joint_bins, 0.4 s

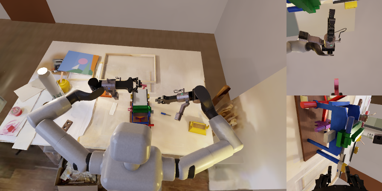R joints 83 63 -79 -90 -17 -63 20, 440 -125 184, 10 86 -51, -14 52 84, 29. L joints -119 55 117 -100 77 10 44, 417 1 373, 6 -100 3, 99 7 11, 10. Camera -195 -36 1152, 57 1 -82, 6 -100 3

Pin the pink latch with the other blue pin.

137 121 119 135 4 112 27 108 128 128 128 128 128 128 128 0
